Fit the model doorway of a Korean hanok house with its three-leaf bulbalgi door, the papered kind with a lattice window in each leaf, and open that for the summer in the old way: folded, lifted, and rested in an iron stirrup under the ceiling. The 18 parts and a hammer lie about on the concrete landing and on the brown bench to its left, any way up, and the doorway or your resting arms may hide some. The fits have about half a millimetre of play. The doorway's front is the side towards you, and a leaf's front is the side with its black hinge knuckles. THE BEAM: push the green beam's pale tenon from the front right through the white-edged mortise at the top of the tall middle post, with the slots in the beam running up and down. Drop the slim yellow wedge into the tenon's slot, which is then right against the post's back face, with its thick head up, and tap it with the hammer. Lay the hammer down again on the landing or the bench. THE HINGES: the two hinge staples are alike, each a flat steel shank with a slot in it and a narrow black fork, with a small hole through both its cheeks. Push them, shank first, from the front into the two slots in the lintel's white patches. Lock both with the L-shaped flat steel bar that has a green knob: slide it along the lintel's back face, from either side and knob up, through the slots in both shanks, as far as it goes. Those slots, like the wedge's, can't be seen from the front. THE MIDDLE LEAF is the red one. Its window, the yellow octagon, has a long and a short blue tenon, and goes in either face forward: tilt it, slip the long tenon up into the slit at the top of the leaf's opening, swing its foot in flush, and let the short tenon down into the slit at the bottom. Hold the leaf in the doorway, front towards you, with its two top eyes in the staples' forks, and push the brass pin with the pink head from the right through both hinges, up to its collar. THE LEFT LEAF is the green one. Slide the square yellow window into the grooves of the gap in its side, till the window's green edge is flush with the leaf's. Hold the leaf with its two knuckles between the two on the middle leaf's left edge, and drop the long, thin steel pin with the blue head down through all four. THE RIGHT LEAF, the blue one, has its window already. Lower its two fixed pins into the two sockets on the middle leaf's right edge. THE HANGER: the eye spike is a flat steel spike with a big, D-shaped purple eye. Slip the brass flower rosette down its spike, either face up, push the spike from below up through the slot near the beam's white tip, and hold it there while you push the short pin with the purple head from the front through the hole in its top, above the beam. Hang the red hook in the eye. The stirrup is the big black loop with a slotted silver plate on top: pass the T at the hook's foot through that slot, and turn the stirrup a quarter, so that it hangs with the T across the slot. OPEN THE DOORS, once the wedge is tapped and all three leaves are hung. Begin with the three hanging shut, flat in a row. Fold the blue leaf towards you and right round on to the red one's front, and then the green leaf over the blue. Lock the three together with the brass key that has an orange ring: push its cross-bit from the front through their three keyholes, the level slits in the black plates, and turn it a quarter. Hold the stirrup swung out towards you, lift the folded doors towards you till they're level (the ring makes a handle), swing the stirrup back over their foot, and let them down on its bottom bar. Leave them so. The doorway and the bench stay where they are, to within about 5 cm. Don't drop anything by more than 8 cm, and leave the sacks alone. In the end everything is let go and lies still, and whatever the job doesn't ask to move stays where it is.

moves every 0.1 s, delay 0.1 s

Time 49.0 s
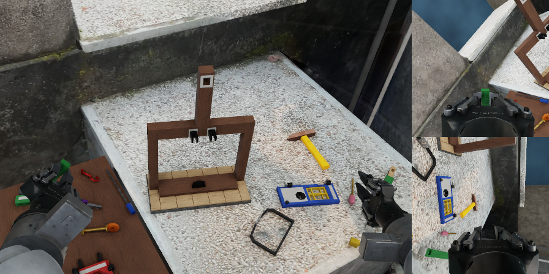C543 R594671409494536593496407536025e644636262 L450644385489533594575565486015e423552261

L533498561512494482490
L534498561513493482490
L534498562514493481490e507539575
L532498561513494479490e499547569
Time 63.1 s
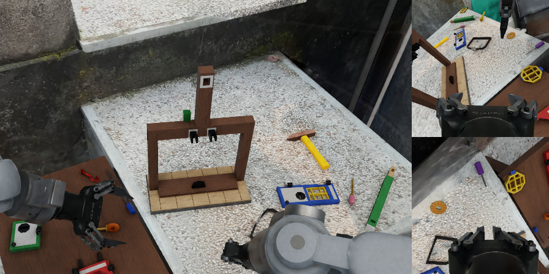C543 R521696372476587544404472504016e622611310 L474689383567570526488544411088e386590294

R463512481495485486500 L480523476493531519500e524500530
R463511482495485487500e446489536 L481522477493531519500e524504531
R468510484495487488500e451494529 L484521477493530518500
R471509486496489490500 L486521477494530518500
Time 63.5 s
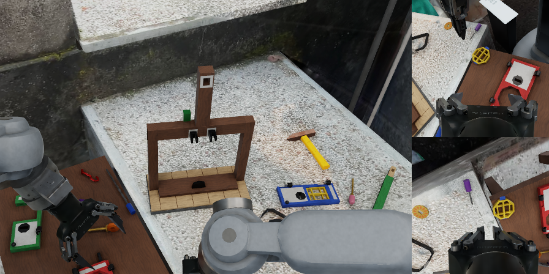C543 R506701364486594532402491484016e602604326 L465699371546588490438524425088e397590306

R477507490497492493500 L487518481495525515500
R481505492498493494500 L491514484495520512500e513512518
R488503495499495496500 L493510490497513508500e503514512
R491502496499497498500 L500506494498508503500
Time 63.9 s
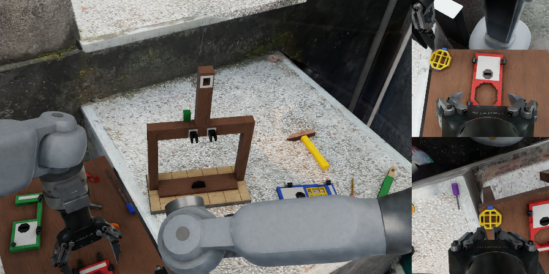C543 R497704360492596527404500473016e589602333 L459707363520594472413503450088e407591314

R496501499 L499502497499504502500
R498500500
hold
hold
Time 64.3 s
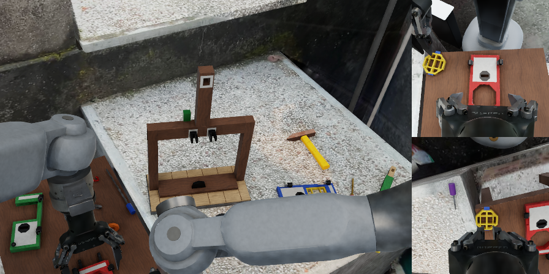C543 R496705359493596526404501471016e586602334 L459708362516594470411501455088e408593316

hold
R499506501 L501505500
R499513502 L501510499
R500517503 L502515497
R501518503 L502517496499500499500e493515504
R500516503 L502516495e491516504
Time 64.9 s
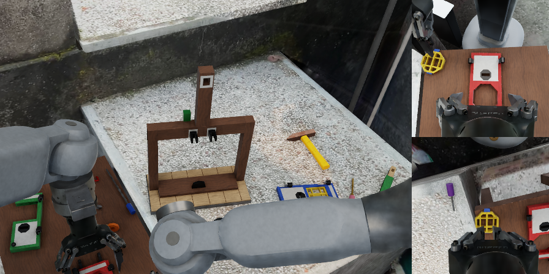C543 R495709360493596526404501471016e585605335 L460712362516594470411501455088e408594317

R500515502 L502514496
R500512502 L503510498
R500510502 L502509497
R499507502 L501506498
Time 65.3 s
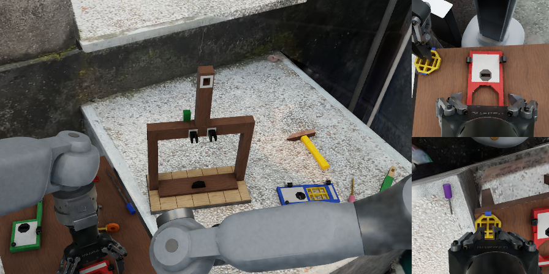C543 R495714361493596525404501471016e584607336 L460717361516594469411501455088e406599319

R500505501 L501505498e493509500
R500503501 L501503499e493508500
L501501498
R500501501500500500484 L500500499500500500460
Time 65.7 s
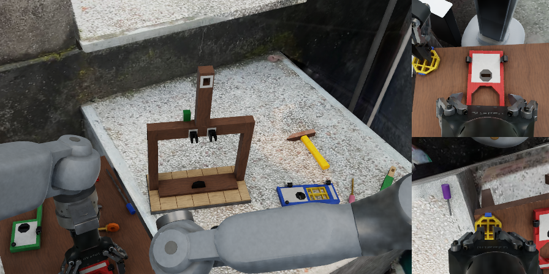C543 R495716361493597525404501471016e584608337 L461719360516594469411501455088e405601319

R500501501500500500484 L500500500500500500460
R500501501500500500492 L500500500500500500460
L499501499500500500460
L499500499500500500460
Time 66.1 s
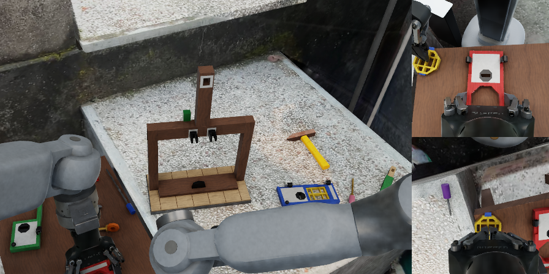C543 R495716361493597525404501471003e584608337 L461718360517594469411501455070e404601319

L499500499500500500460
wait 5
R500494500 L500491500
R500487500 L500482500
R500476501500501500498 L504473502503502498490
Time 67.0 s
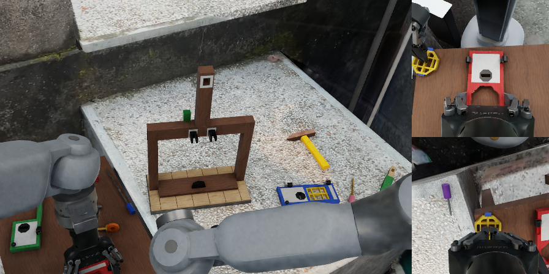C543 R495715361493597525404501471003e584608337 L460716360516594469411501455070e404600318

R500469502499502501498 L508470503505505497490
R503473505495508504498 L519474506513512493490
R507479508492514507498 L528481509521519489490
R513481511487520509498 L535481505523523486490e464513476
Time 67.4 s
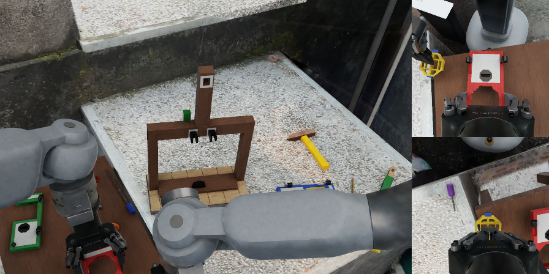C543 R497706361492598519402496478003e588604334 L465706364520596481406513467070e399596312

R515480512484524511498 L538480503524525486490e461524477
R517479516483526512498 L539481504524524485490
R518480515483527512498 L537482502523523486490
R518480516483527512498 L533483502522521487490
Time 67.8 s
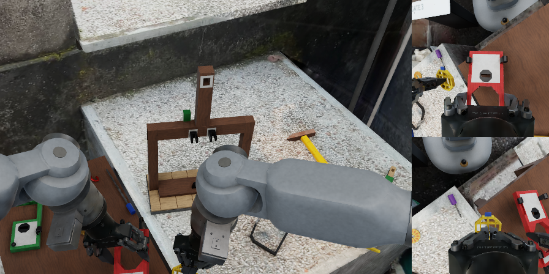C543 R503699364480598500403480515003e600608329 L479698368538592507408537510070e385604304

R517480514482526512498 L533483502521521488490
R518480515482527512498 L531484503519520489490e487519490
R518480515483527512498 L529484503519519489490e491514492
R518480515483526512498e524507482 L527484505520518489490
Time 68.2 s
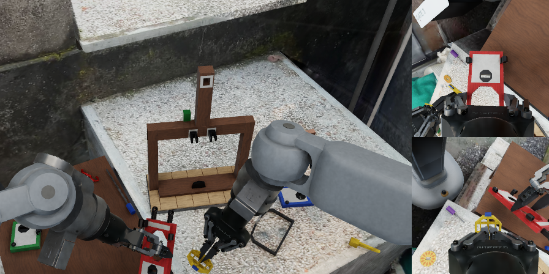C543 R511692369460591487421473556003e612613322 L492691371558579519424543549070e377614299

R518481513482526512498e523507482 L528485505519518488490
R520482515482527511498 L531483507521520487490
R520481514482526511498 L531481510524522487490e503509508
R519483512483524511498 L531480511525522486490e508507514
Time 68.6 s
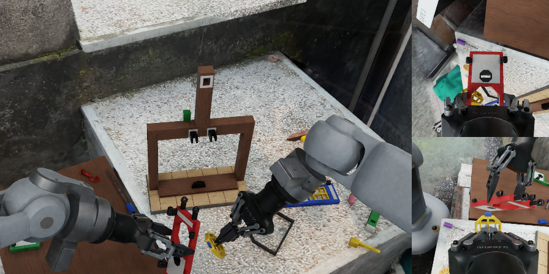C543 R518684373438577484454480586003e621617315 L505683372578559521452534581070e376621299

R517484511484523510498 L532482511525523487490
R513486509487519508498 L526487511521519489490
R510488507490514507498 L520488512517515490490
R507491504494509505498 L513491510512509493490
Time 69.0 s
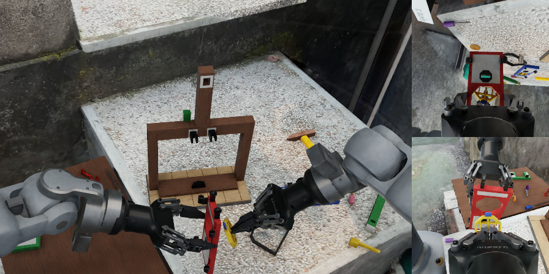C543 R524679376425565490483496599003e628621307 L518676374592537510486509599070e380625306

R505494503497506503498 L508495509507505496490
R501495501498503502498 L504496505503502498490
R499497499 L501497504
R499498499 L500498502
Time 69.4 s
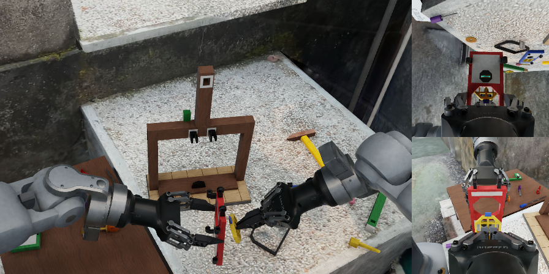C543 R526678378421562493491500600003e630622304 L521674376595531506493501600070e383627310

R499497499 L500498501
R499497499 L500498502
R500498499 L500498502
R500498499 L501498501
R499498499 L501498501
R499498499 L501498501
R499498499 L501498501
R499498499 L501498501
R499498499
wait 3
R499498500
R497497500
R496496500
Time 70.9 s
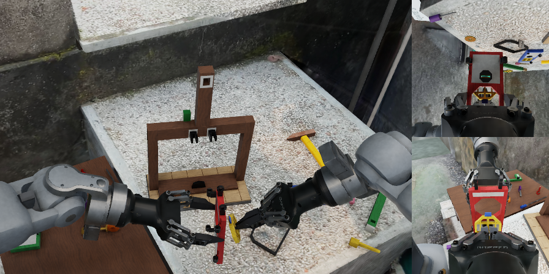C543 R526677377421561493491500600003e630622304 L521674376595531506493501600070e383627310

R495497500501499500498
R495497500
R495497500
R494496500
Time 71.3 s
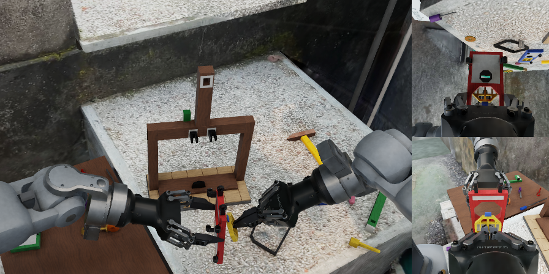C543 R525676377421561493491500600003e629622305 L521674376595531506493501600070e383627310

R495497499
R496496499
R496496500
R496495500
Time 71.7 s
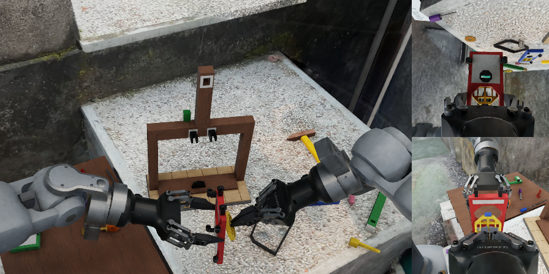C543 R523675377421561493491500600003e629621305 L521674376595531506493501600070e383627310

R497496500
R497496500
R496496500
R496495499
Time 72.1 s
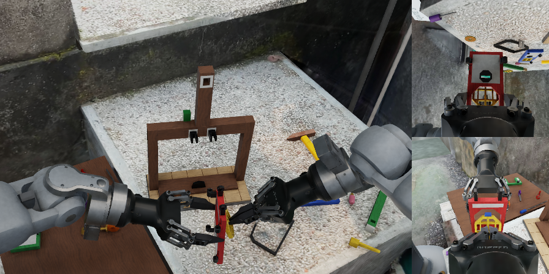C543 R522673377421561493491500600003e629621306 L521674376595531506493501600070e383627310

R497495499
R497494500501500502498
R497495500500500504498
R498496500500500505498
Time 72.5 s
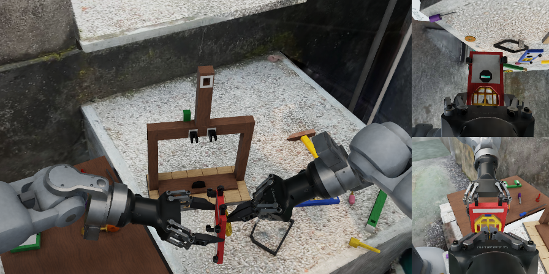C543 R521671377420560493491499600003e629621306 L521674376595531506493501600070e383627310

R498497500499500507498
R498496500499500508498
R498497500499500507498
R498498500500500507498
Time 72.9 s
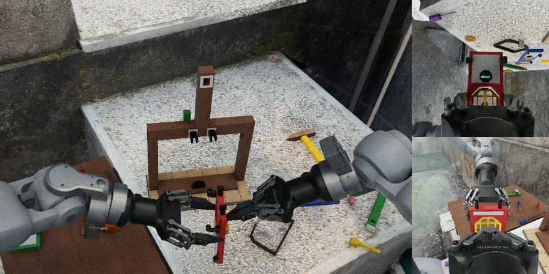C543 R520670377415552493491499600003e630623305 L521674376595531506493501600070e383627310

R498499500500500506498
R498498500499500506498
R498498500499500507498
R498499500499500507498
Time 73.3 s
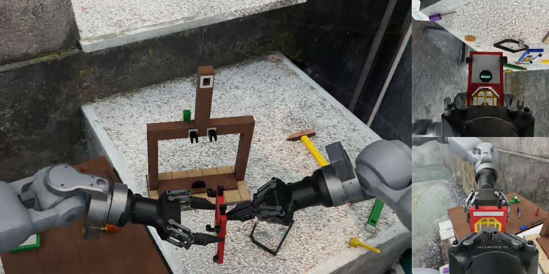C543 R519670377410544493491499600003e630626304 L521674376595531506493501600070e383627310

R498499500499500507498
R498499500500500507498
R499500501500500504498
hold
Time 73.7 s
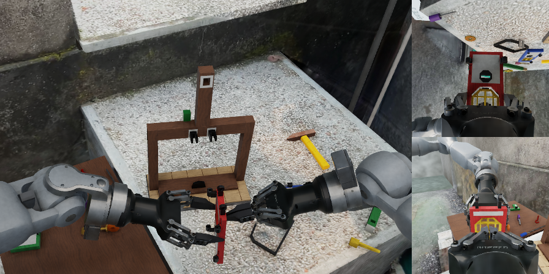C543 R519670377407535492491499600003e631628304 L521674376595531506493501600070e383627310

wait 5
R500501500
R500503499500499501498
R500503499
R500503500499500501498
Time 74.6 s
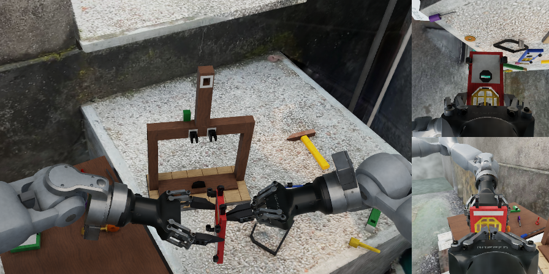C543 R518670377406534492491498600003e631629304 L521674376595531507493501600070e383627310

R500502500500500502498
R500503500500500503498
R499502500499500503498
R500503500
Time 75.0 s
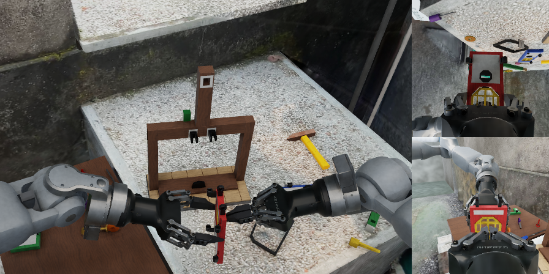C543 R518670377405531492491498600003e631630304 L521674376595531507493501600070e383627310

R501502500500500499498
hold
hold
hold
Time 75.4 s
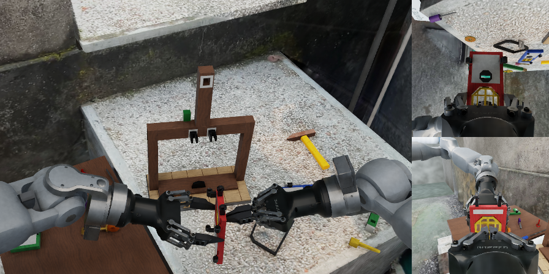C543 R518671377405530492491498600003e631630304 L521674376595531507493501600070e383627310

hold
hold
hold
hold
R500502499
R499502499
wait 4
R500501500500500501514
R500501500500500501509
R500500500499500500506
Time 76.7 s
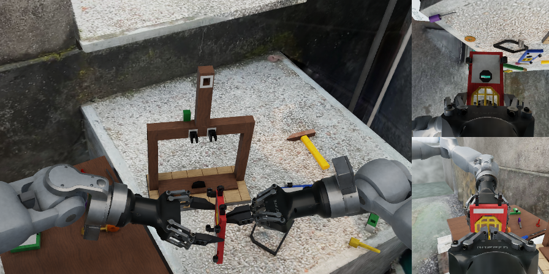C543 R518671377405531492491498600008e631630304 L521674376595531507493501600070e383627310

hold
hold
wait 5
R508499501
R517497502
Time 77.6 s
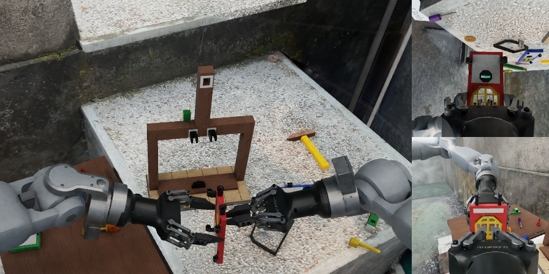C543 R518671377405530491490499600011e631630304 L521674376595531507493501600070e383627310

R529495505
R536495507
R539504517497512497500
R540513525493522493500
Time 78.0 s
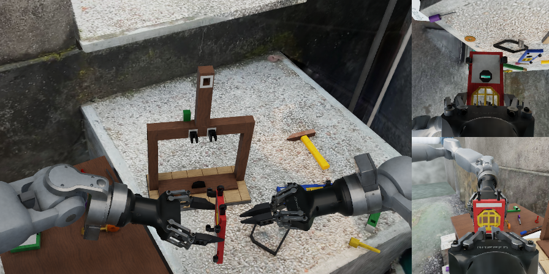C543 R530670378405531493493500600011e633630300 L521674376595531507493501600070e383627310

R545520527489528490519
R547522530487532489520
R549524531487533489514
R548523530488533489500
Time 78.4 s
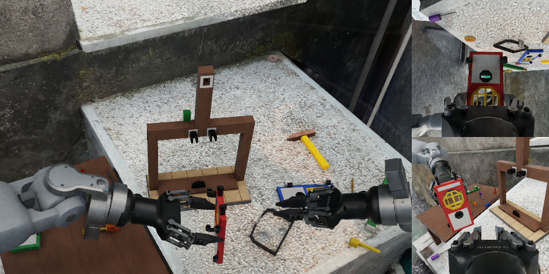C543 R550679391415546527537516591028e639631286 L521674376595531507493501600070e383627310

R546522529488532489500
R544521527488530489500
R534515522491524491500
R525510517493518494500
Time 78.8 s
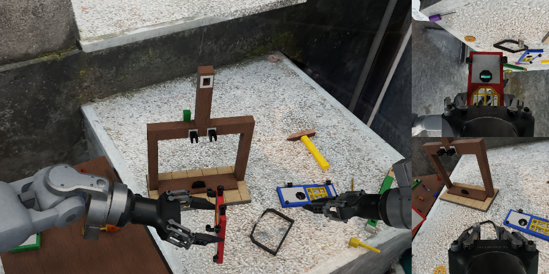C543 R571689402443565550577521560029e641630280 L521674376595531507493501600070e383627310

R524512518493518494500
R529515520492520492500
R536516523491522490500
R540517526490525490500
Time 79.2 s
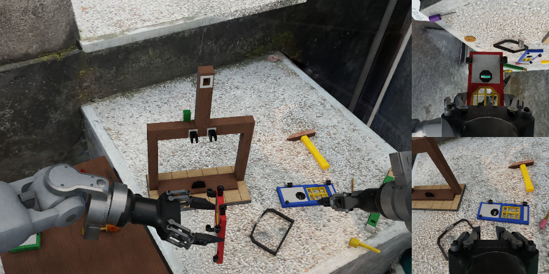C543 R582695409465576555593520532029e638622286 L521674376595531507493501600070e383627310

R542519527489527489500
R542521527489527489500e469470544
R536519525491523491500e466472543
R535514522492520491500
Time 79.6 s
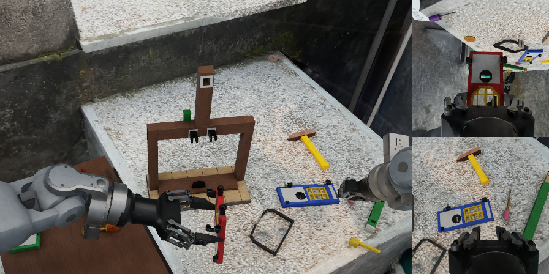C543 R598702419496587549599510492029e630612300 L521674376595531507493501600070e383627310

R526509516495514494500
R516507511497508496500
R509505505499504498500
R503502502
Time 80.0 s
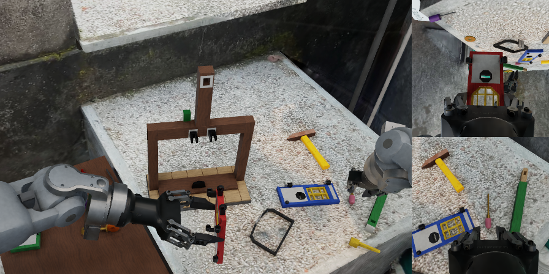C543 R606705424510590542597502474029e621608310 L521674376595531507493501600070e383627310

R502501500
R502501499
R502501499
R501502499e497497501
Re497497501
hold
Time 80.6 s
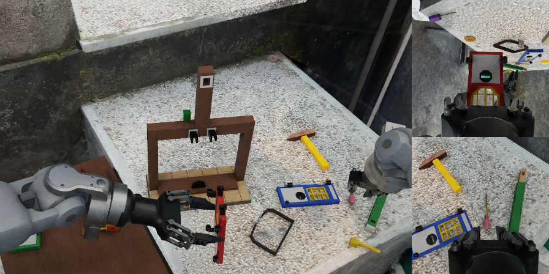C543 R607706424511590542596501473029e621608311 L521674376595531507493501600070e383627310

hold
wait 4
R500505503
R501511506
R503516507
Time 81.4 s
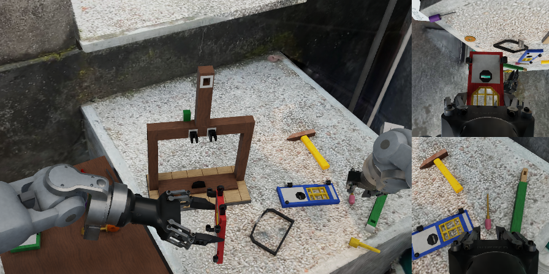C543 R607707424510590542596501474029e620608312 L521674376595531507493501600070e383627310

R504517507501501499500
R503515506
R502513504
R503510505
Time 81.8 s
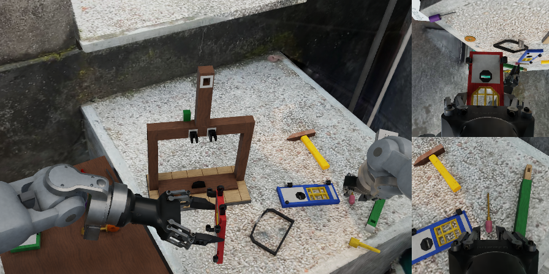C543 R607713427511590542596501473029e618610315 L521674376595531507493501600070e383627310

R503508504
R502505503
R501503502
R501501502
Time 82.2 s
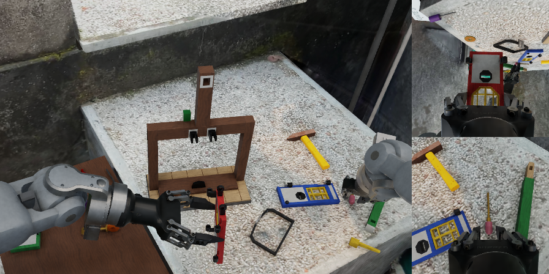C543 R608716428511590542596501473029e617611316 L521674376595531507493501600070e383627310

R501500502e496497502
R501500501500500499470e497497502
R503499501500500499470
R502499501500500500481
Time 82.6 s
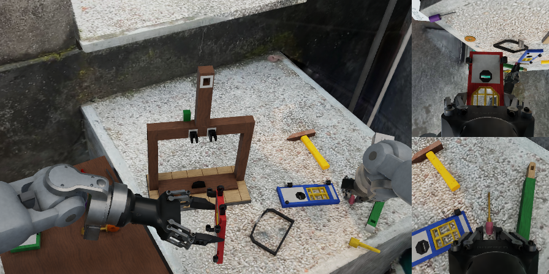C543 R607717428511590542596501473017e617611317 L521674376595531507493501600070e383627310

R502500501500500500487
R502500500500500500487
R502500500500500500487
hold
hold
R502500500
R502500500
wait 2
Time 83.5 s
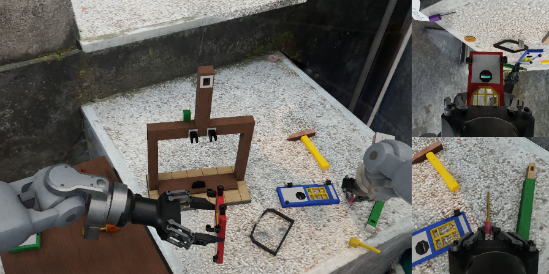C543 R608717428511590542596501473013e617611317 L521674376595531507493501600070e383627310

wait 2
R500491500 L499501503500498501490
R500482500 L499502506500495501490
R498468499502499500490 L497503511499488500490
R496461495504498501490 L496505515499482500490
